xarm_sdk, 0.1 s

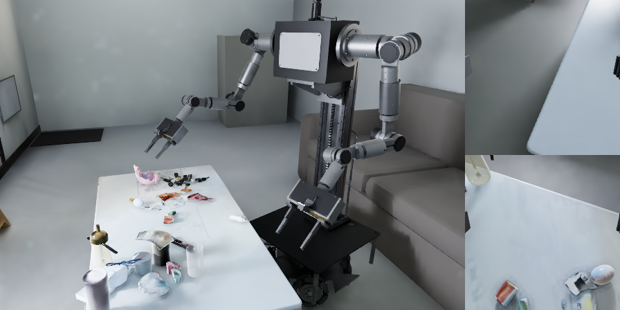R 659 -396 330, 75 -1 -66, 1 -100 3, 92. L 585 382 261, 73 -1 -68, 2 -100 4, 92. Base. Camera 1289 993 862, -58 -74 -34, -79 62 0
right.set_servo_cartesian([659.3, -396.3, 329.5, 177.6, -48.4, 2.6])
right.set_gripper_position(850)
left.set_servo_cartesian([585.0, 381.8, 261.3, 176.6, -46.7, 3.8])
left.set_gripper_position(850)
base.move(0.0, 0.0, 0.0)

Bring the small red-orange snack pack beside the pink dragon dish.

right.set_servo_cartesian([659.3, -396.3, 315.7, 177.6, -48.5, 2.7])
left.set_servo_cartesian([585.0, 381.8, 247.4, 176.6, -46.7, 3.9])
